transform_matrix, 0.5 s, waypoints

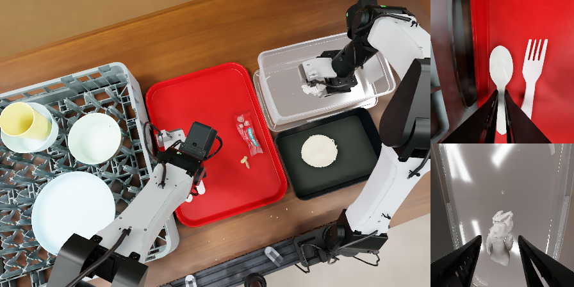R 377 -381 35, -2 22 -98, 99 -12 -5, 59. L 287 58 21, 22 15 -96, 2 -99 -15, 12. Camera 161 -5 751, 21 -7 -97, -33 -95 -1
right matrix: 0.132 0.991 -0.021 0.377 0.967 -0.124 0.221 -0.381 0.216 -0.050 -0.975 0.035; gripper: 0.059
left matrix: 0.975 0.018 0.221 0.287 -0.016 -0.988 0.154 0.058 0.221 -0.153 -0.963 0.021; gripper: 0.012

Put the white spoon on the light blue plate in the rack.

right matrix: 0.405 0.905 0.126 0.368 0.880 -0.424 0.215 -0.347 0.248 0.024 -0.968 0.135; gripper: 0.060
left matrix: 0.973 0.012 0.231 0.287 -0.022 -0.989 0.144 0.058 0.230 -0.145 -0.962 0.071; gripper: 0.000
